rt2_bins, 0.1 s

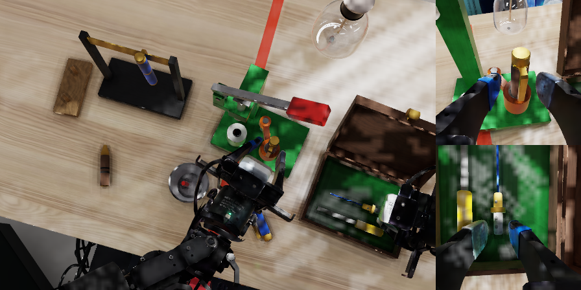R 271 -273 23, 16 49 -86, 99 -10 13, 20. L 309 -57 102, 93 -27 -25, -28 -96 -1, 35. Camera 135 -21 818, 21 6 -98, 27 -96 0

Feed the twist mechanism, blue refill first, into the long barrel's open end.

0 127 128 129 128 128 128 206 121 130 130 127 128 128 157
